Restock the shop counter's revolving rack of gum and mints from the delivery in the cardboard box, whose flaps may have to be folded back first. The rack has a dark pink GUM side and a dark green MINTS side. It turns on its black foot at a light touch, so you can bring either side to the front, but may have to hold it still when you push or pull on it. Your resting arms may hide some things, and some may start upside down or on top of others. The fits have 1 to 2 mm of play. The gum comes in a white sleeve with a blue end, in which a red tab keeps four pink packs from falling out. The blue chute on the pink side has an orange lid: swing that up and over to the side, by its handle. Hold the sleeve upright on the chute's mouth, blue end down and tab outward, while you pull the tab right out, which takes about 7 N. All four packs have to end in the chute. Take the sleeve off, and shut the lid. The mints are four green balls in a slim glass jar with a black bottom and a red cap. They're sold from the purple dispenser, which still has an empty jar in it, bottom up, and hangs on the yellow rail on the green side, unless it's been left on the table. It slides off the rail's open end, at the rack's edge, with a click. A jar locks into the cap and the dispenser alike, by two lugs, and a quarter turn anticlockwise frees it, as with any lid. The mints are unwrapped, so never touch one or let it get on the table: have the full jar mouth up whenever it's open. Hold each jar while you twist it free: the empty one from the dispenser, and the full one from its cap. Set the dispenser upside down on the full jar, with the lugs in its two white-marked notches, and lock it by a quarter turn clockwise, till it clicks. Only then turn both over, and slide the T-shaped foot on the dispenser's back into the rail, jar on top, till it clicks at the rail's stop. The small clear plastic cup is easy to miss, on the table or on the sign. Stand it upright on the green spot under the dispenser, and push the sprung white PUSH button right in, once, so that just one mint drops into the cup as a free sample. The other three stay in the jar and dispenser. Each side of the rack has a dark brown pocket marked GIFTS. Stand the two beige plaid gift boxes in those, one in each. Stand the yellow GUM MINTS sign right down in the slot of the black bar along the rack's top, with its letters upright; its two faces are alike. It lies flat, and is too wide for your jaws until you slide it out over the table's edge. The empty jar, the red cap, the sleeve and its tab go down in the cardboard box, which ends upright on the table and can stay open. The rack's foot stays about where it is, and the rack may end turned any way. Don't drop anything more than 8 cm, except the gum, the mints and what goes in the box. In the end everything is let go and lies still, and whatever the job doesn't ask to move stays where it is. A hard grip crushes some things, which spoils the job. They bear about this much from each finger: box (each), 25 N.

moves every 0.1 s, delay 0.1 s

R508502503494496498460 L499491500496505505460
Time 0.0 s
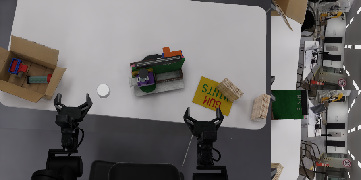C578 R565812309505511599600496496107e561769178 L437816325504509600600494496107e432771198

R516504505487493495460 L498483501492509510460
R524501506486492493460e549490499 L494476501491511512460e448483486
R522501506486491494478e552489504 L493478500490511512468e440480492
R520501507485489492491 L493481501490513513481
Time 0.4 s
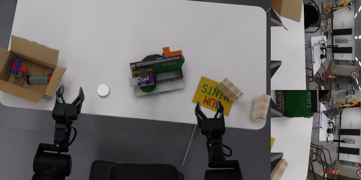C578 R572815310495532595599490509060e572767178 L435810326515524596598508482055e420767196

R521499509486490493500 L492484502490512513491
R523498509486491493500 L487486504491512513500
R524499509486491493500 L486487505491512512500
R523498510486491493500 L483490506491511512500
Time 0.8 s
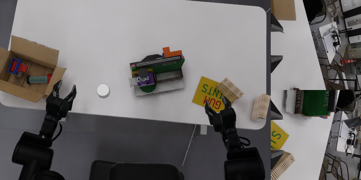C578 R580817312485554583596487526058e588763184 L431806328526542587591521463047e402760199

R524499511486491493500 L482491507491512513500
R523498511486490494500 L481495508490512513500
R524500510486491494500 L481495510491511513500
R524500511486491493500 L480498510491511512500
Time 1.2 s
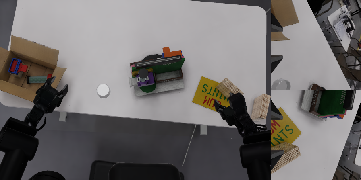C578 R589818314479572566590487542058e600758196 L424805330530559575578529445047e389753208

R523500511486491493500 L479500510491512512500
R524499511486491493500 L477504510491511513500
R524500511486491493500 L478507510490511513500
R524500511486491493500 L478510510490511513500
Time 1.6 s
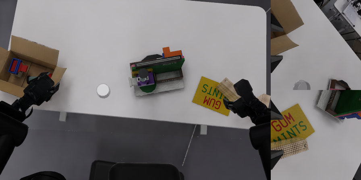C578 R598820316478587544582492557058e609751211 L416808333530574560562532428047e380744221

R524499511485491493500 L477510511491511513500
R524499511485491493500 L479513510490511513500
R525499513486491493500 L480514511490511513500
R515498510493495495500 L481515512491511512500
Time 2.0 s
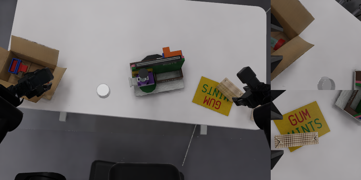C578 R607822318481596519573501569058e612745226 L408814335523588542543530415047e376737235

R504496507 L482516512491511512500
R499499502 L485518511491511512500
L488519512491511512500
L492521511492510510500
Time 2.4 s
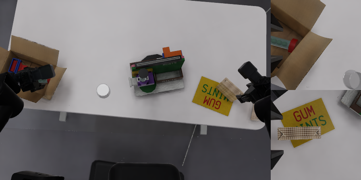C578 R608821320482597519572500569058e611743230 L400823338511596526522523405047e379738246

L495518511493508508500
L496515508494506507500
L498512507496505505500
L500510504497504504500
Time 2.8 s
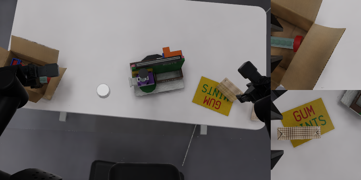C578 R608821320482597519572500569058e611743230 L398830340503599516510516402047e385742254

L500508503497503503500
L500507503498503503500
L499507503498503503500
L500507501497503502500
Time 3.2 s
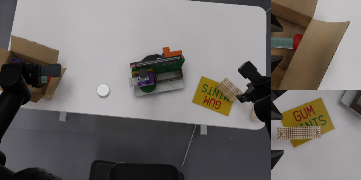C578 R608821320482597519572500569058e611743230 L398834341499599513505513401047e388744257

L499506502498502502500
L499505502499502502500
L501503501
hold
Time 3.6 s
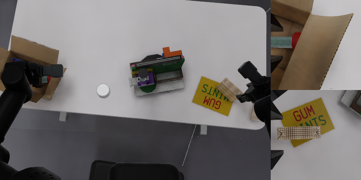C578 R608821320482597519572500569058e611743231 L398836341497599510502511401047e390745259

hold
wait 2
R497510500 L500511503499500501500
R495518500 L500521506498501501500
R494517499500499501500 L502518505
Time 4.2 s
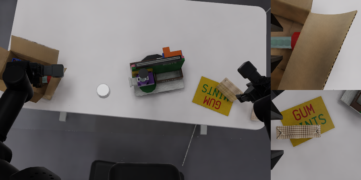C578 R608824321483597519572499569058e610744231 L397841342496600509501509400047e392746261

R496514499 L501513505
R497512500 L499513503
R496511500 L500513502
R497509500 L500510502
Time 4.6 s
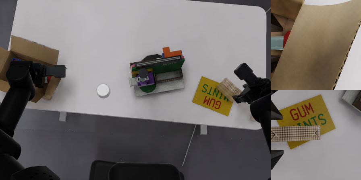C578 R606829321482597519572500569058e608746232 L397846343496600509501509400047e397749264

R498507501 L500507502
R499504501 L500505501
R499504501 L500505501
R499505502 L500507502
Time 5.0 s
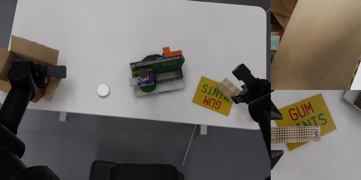C578 R606832321482597519572500569058e607747233 L397849343496600509501509400047e400750266

R498506501 L500507502
R498504501 L501505501
R499501501500499500494 L501502501500500500494
R499500501500499500494 L500500501500500500494
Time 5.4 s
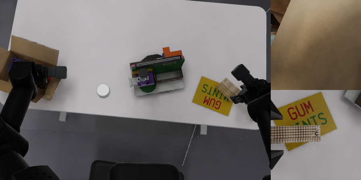C578 R606833321482597519572500570056e606748234 L397851343496600508501508400045e402750267

R499500501500500500487 L500499501500500500487
R499500500500500500487 L500500500500500500487
R500500500500500500487 L500500500500500500487
R500500500500500500487 L500500500500500500487
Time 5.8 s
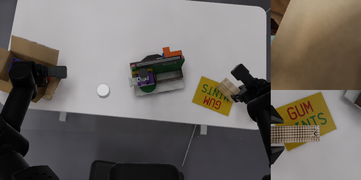C578 R605833322482597519572500570040e606748234 L397851344496600508501508400029e402750267

R500500500500500500487 L500500500500500500487
R500500500500500500487 L500500500500500500494
R500500500500500500487 L500500500500500500494
R500500499500500500487 L500500500500500500494
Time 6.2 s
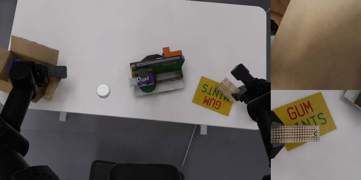C578 R605833322482597519572500570025e606748234 L397851344496600508501508400029e402750267

R500500499500500500487 L500500500500500500504
R500500499500500500488
R501500499500500500489
R501500499500500500494
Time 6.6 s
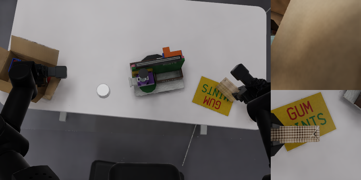C578 R605833322482597519571500570021e606748234 L397851344496600508501508400029e402750267

R501500500500500500494
R500500500500500500494
R500500500500500500504
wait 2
R499486501 L500485500
R497471501500499500500 L500470500
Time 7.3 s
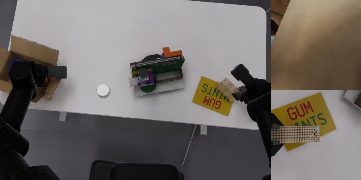C578 R605832321482597518572500570021e607747233 L398849343495600508501508400029e400749266

R484460508503493502500 L499455501
R473456513505488503500 L498448500
R473467512504489503500 L501452500502500499500
R479479510503491502500 L504460499
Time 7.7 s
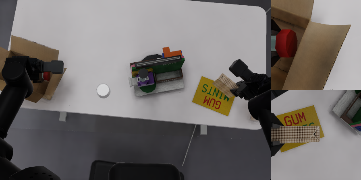C578 R597817324476595520563499578021e610744232 L398829344496600509502509400029e390744261

R481485508503492501500 L506465497501500498500
R488489507502495501500 L504477499
R486492506502494501500 L508479497502498497500
R482493508502492501500 L516474494502497494500
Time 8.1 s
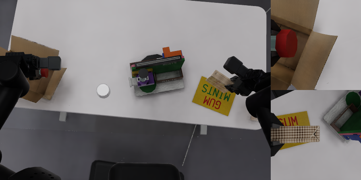C578 R591813327473594520556498583021e610743234 L400819343499599510504510401029e384739257

R477492509502491502500 L519469494503497493500
R485494507502494501500 L511480496503498496500
R484496507502493501500 L514482494503498495500
R479498508502491501500 L520478492503497492500
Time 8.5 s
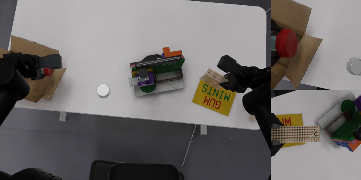C578 R585811329470593519546497589021e609743236 L407809341508599514509513401029e381736254

R475498509503490501500 L523473493504497492500
R484498506502494501500 L513484495503498495500
R480500508502492501500 L516486494503498494500
R472503511503488501500 L524483491504496491500
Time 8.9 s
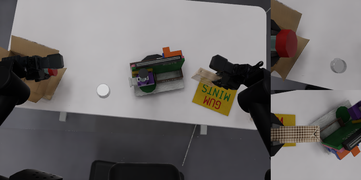C578 R577811332467593518535494593021e606744239 L415801338517597519515517403029e378734250

R477502508502491501500 L518487494503498494500
R478503508502491501500 L518492492503497494500
R472505511503487501500 L526490491504495490500
R464508512503484501500 L534492488505496488500
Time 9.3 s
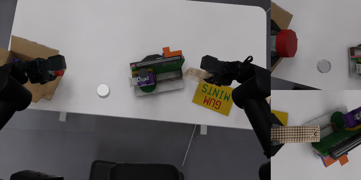C578 R567813336463591515519491598021e602745245 L424795336528592526523520405029e377735245

R465507513503484500500 L533496487505495488500
R465505513503484499500 L534502486505495488500
R465504514503484499500 L534506487505495488500
R464501514503484499500 L535510486504495487500
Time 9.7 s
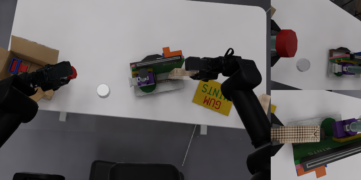C578 R553817341461591510496487599021e593745253 L437795332540584537534524409029e379742237

R465498514503484498500 L534512487505495488500
R478497510502491499500 L533515487505495488500
R492497505 L532516487504495488500
L530517488504495489500
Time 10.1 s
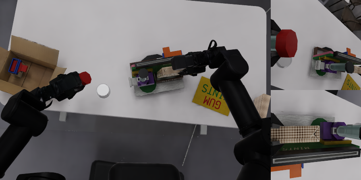C578 R545817344461592507483485597021e586744260 L450800327551573546545524414029e386752228

R499498501 L530518488504496489500
L529521488503496489500
L527523488503495489500
L527522488503495489500e526517477
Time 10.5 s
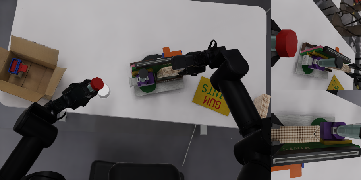C578 R545817344461592507482485597021e586744260 L462807324558561554554522418029e394760218

L527523488503495490500
L528523489504495490500
L528523489504496490500
L528523489503495490500
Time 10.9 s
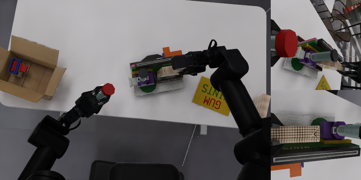C578 R544816344461592507482485597021e586744260 L473815320562548562562519424029e405766211

L527522489503495489500
L529520489503496489500
L528521490503495490500
L530518491505495489500
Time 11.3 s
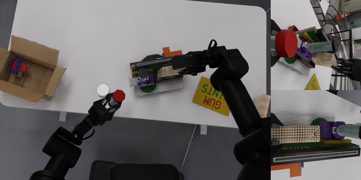C578 R544816344461592507482485597021e586744260 L484823316564535569569513429029e415770208

L530517491505495489500
L518511495502497494500
L517507496502498494500e505504511
L518505497504497493500e506505515
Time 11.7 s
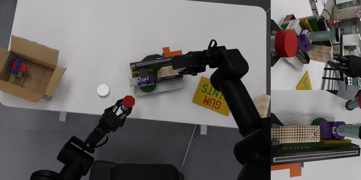C578 R544816344461592507482485597021e586744260 L493827313563523574575508434029e424773209

L520509493503498494500
L512504498501498496500
L510502499501498496500
L509500499502498496500e501502513
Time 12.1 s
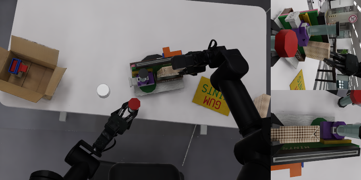C578 R544816344461592507482485597021e586744260 L498830311562516577577504436029e427775213

L511502497501499496500e499502515
L510501498502500497500
L508501499502499498500
L508501499501499498500
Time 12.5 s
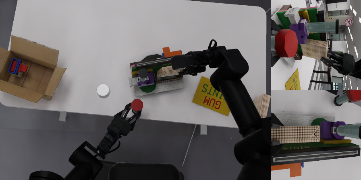C578 R544816344461592507482485597021e586744260 L502831309561512578578502438029e429775217

L507500499501499497500e502502512
L507500499502499497500e501501514
L505500500
L502500502
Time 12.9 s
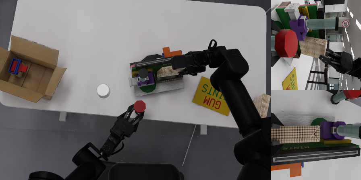C578 R544816344461592507482485597021e586744260 L504832308561509579579500439029e431776219

L500499502
hold
hold
L500498501
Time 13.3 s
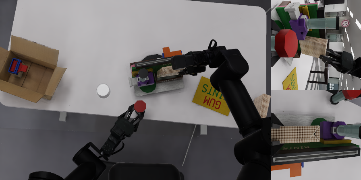C578 R545817344461592507483485597021e585744260 L505831308563509578578500437029e431776222

hold
R500508500500500499500 L502502500500506500500
R501515500500501497500 L504506499500512500500
R500516499 L502509501500514500500
R499513499 L503510501500515500500
R501512498500500497500 L503509502500512501500
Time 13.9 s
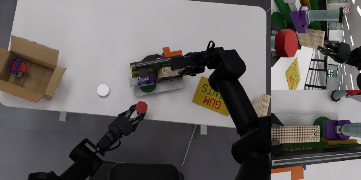C578 R545821345463593508483485597021e584745261 L506834307576508565565499424029e431776227

R501511499501501494500 L502507502500509501500e502499523
R496510498501501493500 L502505501501505500500e503499518
R492509497501500494500 L500506501
R492507498501500496500 L501505501
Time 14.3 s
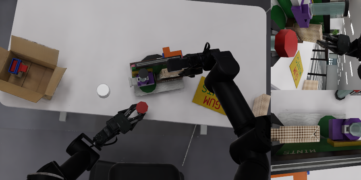C578 R545825345472596509483486598021e583746261 L507837308581508559559500419029e433776234

R495507498 L501502500
R497508499
R498510499
R499508499
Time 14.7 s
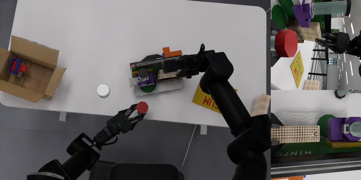C578 R544827345474596510484485598021e581746261 L507837308581508559559500419029e434776235

R499504498
R499504498 Le495499502
R499504498 Le495499502
R499503498
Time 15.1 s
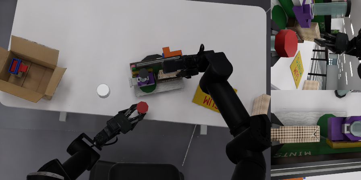C578 R544827345474596510483485597021e580746261 L507837308581508558559500419029e434776236

R500503498
R500503498
R499503498
R500503498
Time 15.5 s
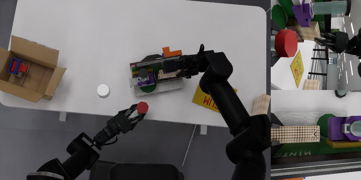C578 R544827345474596510483485597021e580746261 L507837308581508558559500419029e434776236

R500503498
R500503498
R500503498
R500503498
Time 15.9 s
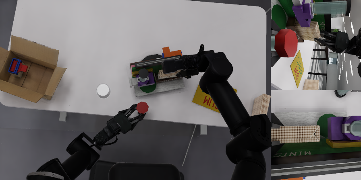C578 R543827345474596510483485597021e580746261 L507837308581508558559500419029e434776236

R500503498
R500503498500500499514 L499500500500499500528
R500503498500500499513 L499500500500499500528
R499503497499499500509 L501500499499500500520
L502499500500500500505
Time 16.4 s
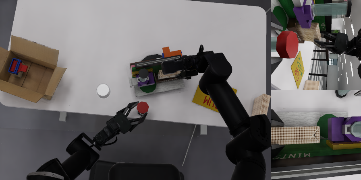C578 R543829344474596509483486597033e580747261 L507837308580509559559500419056e433776236

R500498501
R500498502
R500498502
hold
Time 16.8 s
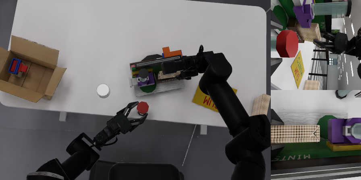C578 R544829344474596509483486597033e580747261 L507837308580509559559500420056e433776236

hold
R503486499
R507473497
R511466497501501500515 L491499493
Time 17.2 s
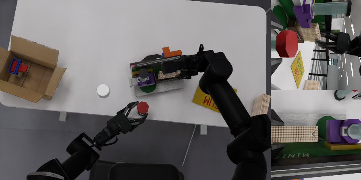C578 R544823344474596509482486597033e583746260 L507837308580509559559500420056e432776235

R512467496501501500515 L482497486
R508475497500500500510 L481500485
R503484492 L482500486496496500512
R498488487 L481498486493492500512
